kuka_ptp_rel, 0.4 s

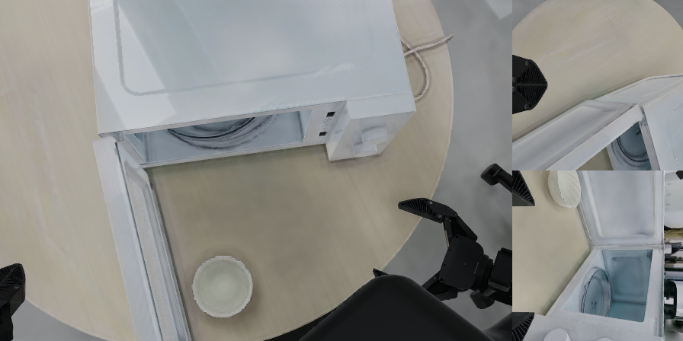R joints 69 -8 -12 -113 -7 -37 35, 157 -204 116, 81 52 -27, 55 -84 2, 108. L joints 1 76 24 -140 99 78 7, 358 247 298, 44 -38 -81, -69 -72 -3, 0. Camera 176 13 979, 19 -12 -97, -55 -84 0

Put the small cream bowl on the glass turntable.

R: PTP_REL {A1 -0.44, A2 -1.17, A3 7.57, A4 1.28, A5 6.43, A6 -2.16, A7 -8.54}
L: PTP_REL {A1 4.25, A2 2.44, A3 3.89, A4 -1.94, A5 4.36, A6 -1.14, A7 1.85}
